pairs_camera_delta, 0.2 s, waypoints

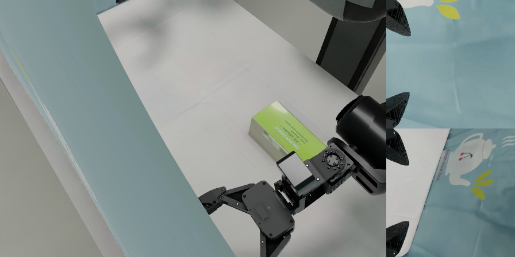R -203 -281 928, -47 87 13, -83 -49 26, 92. L -3 201 650, -84 54 -3, -50 -75 43, 92. Camera 894, 0 -52 -85

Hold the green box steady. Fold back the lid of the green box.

L: position x=+2 y=+0 z=+2
